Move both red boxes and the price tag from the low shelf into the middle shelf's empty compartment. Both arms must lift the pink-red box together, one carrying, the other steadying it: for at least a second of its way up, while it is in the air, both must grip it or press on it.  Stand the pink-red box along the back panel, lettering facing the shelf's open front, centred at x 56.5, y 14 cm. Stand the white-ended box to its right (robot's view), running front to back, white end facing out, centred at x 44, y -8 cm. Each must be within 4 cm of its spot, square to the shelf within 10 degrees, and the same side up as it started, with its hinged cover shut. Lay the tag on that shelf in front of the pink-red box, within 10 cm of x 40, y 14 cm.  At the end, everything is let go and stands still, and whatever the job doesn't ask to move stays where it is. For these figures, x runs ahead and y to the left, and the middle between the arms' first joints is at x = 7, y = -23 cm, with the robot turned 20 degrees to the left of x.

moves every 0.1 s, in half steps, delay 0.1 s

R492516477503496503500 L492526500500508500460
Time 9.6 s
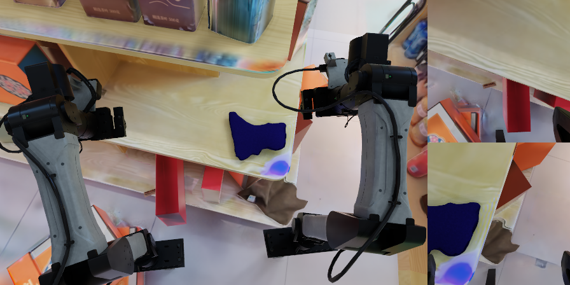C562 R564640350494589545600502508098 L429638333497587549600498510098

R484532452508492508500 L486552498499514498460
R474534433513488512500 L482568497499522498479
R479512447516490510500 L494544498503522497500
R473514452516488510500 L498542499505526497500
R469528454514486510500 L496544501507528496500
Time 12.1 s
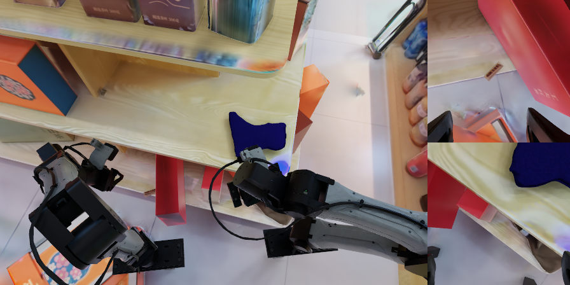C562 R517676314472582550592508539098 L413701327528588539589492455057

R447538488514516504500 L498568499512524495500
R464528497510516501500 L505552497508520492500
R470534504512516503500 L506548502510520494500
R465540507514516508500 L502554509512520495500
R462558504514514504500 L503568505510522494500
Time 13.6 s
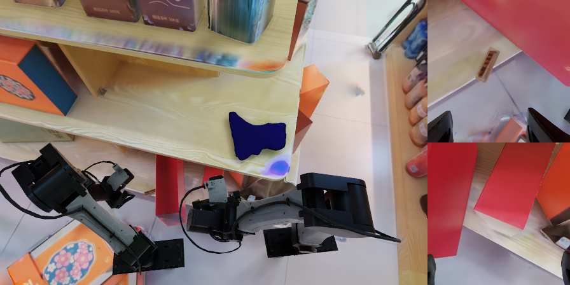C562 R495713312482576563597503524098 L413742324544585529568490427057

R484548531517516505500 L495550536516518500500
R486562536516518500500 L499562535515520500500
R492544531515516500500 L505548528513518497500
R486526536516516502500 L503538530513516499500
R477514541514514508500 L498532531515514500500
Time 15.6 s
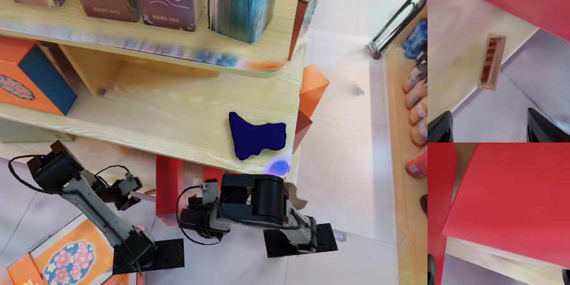C562 R490733323491568573599502510098 L412764329547584526553497415057

R494492509 L503500511
R497496505 L503500505
hold
hold
hold
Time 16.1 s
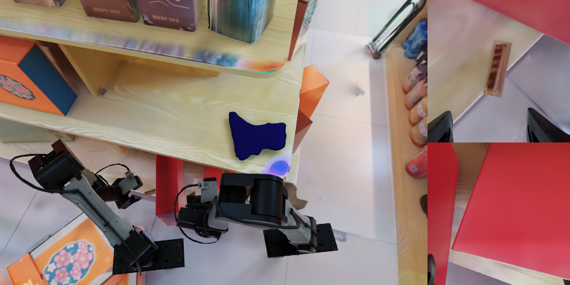C562 R489732324492566575600502509098 L413763330548583528552498415057

hold
R509502513507506498500 L513512506500508500500
R518502525516512496500 L526526513500516500500
R518502534521516497500 L539536517500522500500
R510496532525516500500 L540534515500522500500
R502492523522512504500 L527522509502516501500
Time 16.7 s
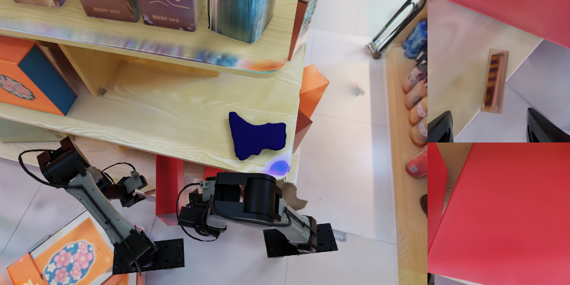C562 R492734328499560580600498503098 L418769333552583522544497410057

R500490523519512505500 L516520508501510502500
R500490523517510505500 L511518507501508502500
R501492521518510503500 L513520506502506501500
R502494517516508502500 L514516504500506500500
R502494515514508502500 L512514503
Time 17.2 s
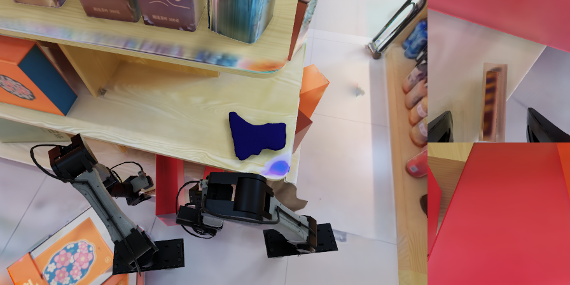C562 R492733331503551586600498497098 L421773334552583520539498408057

R502494515512506503500 L509514504
R500492515512506503500 L507514504
R502494515510506503500 L508514502
R501496511508504502500 L506510502
R500496506506502502500 L504506501
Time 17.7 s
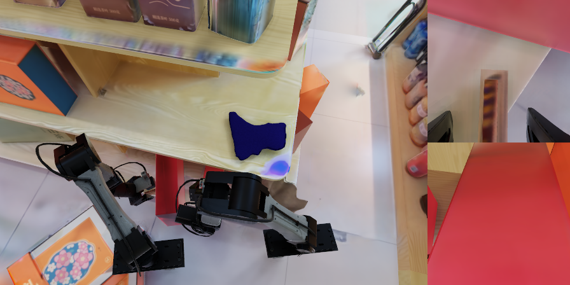C562 R493733334507545589600499493098 L423775336553583520537499407057

R499496502
L501504496
L501502496
L501502496
L501504496
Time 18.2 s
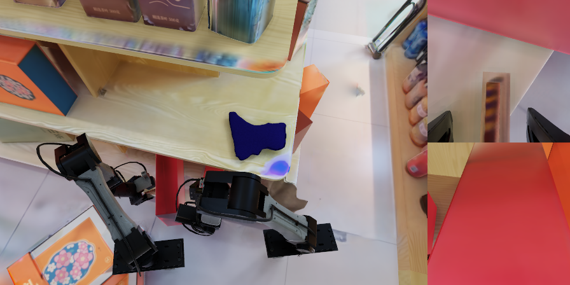C562 R493732334507544589600499493098 L423775336553582520538499407057

L501502496
L501502496
L501502496
L501502496
L501502496
L499502496
L499502496
R500502500500500500460 L501502496498500501460
R500502500500500500460 L499502496499500502460
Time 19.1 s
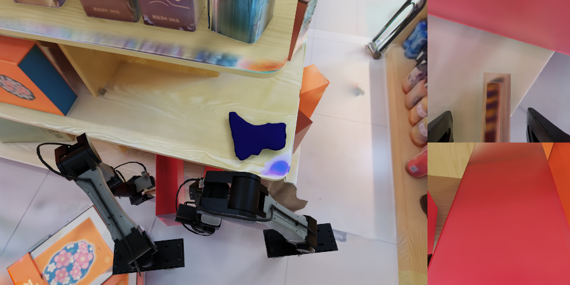C562 R493732334507544590600500493077 L423775336553582521538499408036

R500502500500500500460 L500502494498500501472
R501502498498500499460 L500502492498500501487
R501502498498500499460 L500502492498500501488
R501502498498500499460 L500502492498500501488
L500502492
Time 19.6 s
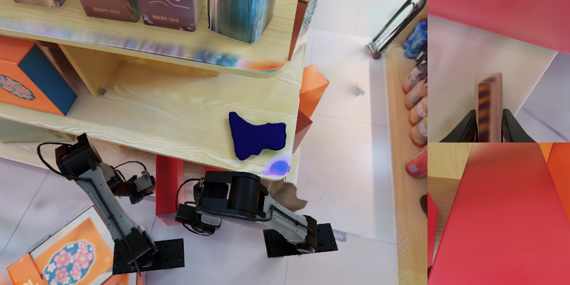C562 R493732334507543590600501492069 L423776337552582521538500408021

L500502492
L500502492
R497498489492494500490 L502502492
R497496481485488500490 L502502494
R497498470475480500490 L502500494
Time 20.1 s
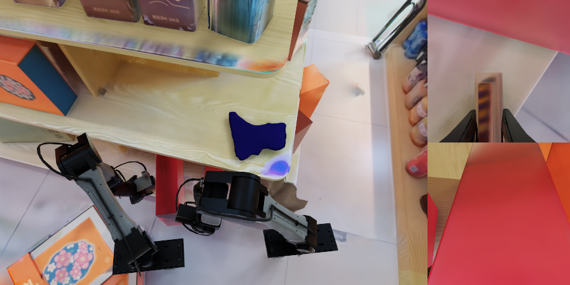C562 R493732334507544590600501492069 L423776337552582521538500408021

R498498460469474500490 L502502494
R494500451465470499490 L497488495
R490500446463466500490 L495474495
R493502432462462502490 L491462496
R498502421464460505490 L484450506
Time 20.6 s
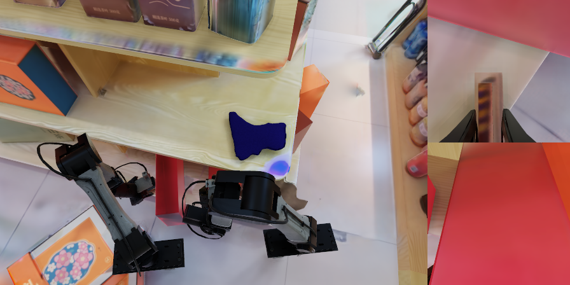C562 R498731329499556583600496504068 L425775332553583517538495408021

R497506408470462504490 L477442525510500503490
R495506408476468504490 L471440538516500502490
R491506415482476506490 L474444537516500502490
R491502442485486509490 L478454529515500500490
R490500452489490511490 L482464528513498499490
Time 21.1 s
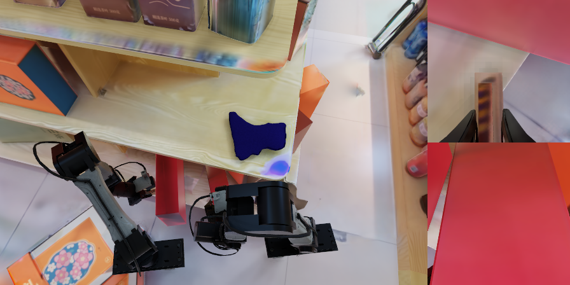C562 R501732316487562577598494521068 L423770332552584515537493407021

R491500454491492512490 L482468528515498500490
R490498450491492510490 L482470528515498500490
R493498457491494510490 L482470530515498500490
R491498464493496513490 L481470532515498500490
R490498466493496513490 L486472529513500499490
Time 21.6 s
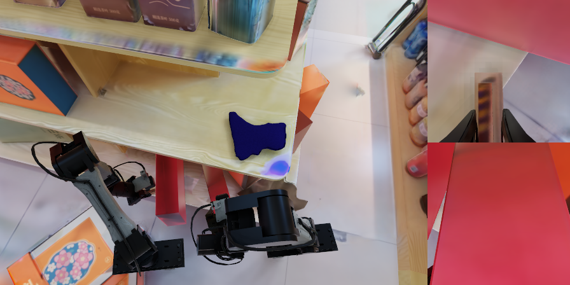C562 R501732310484562576597495525068 L422768333551584516538495408021

R494496469494496509490 L494480521511500499490
R494496469496496509490 L498490516507500498490
R493496473496498509490 L497496510
R491496479496498509490 L498498508
R489496487496500509490 L497500505
